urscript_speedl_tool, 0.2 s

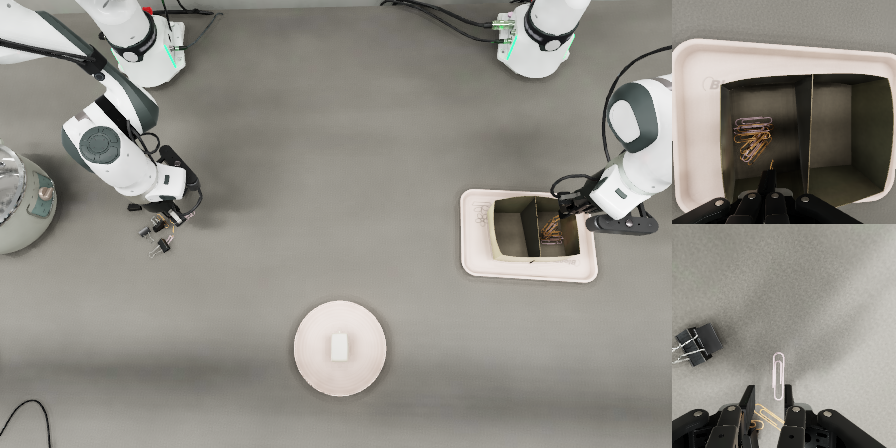R -436 1008 388, 0 100 1, 69 1 -73, 28. L 458 930 350, -19 98 2, -98 -19 2, 2. Camera 1035, -4 94 34, 100 4 0

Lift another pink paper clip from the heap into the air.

speedl(in_tool([-0.001, 0.000, 0.008, 0.00, 0.00, 0.00]), a=5) # right
rq_move(175) # right
speedl(in_tool([0.002, -0.008, 0.030, -0.01, 0.02, 0.02]), a=5) # left
rq_move(254) # left
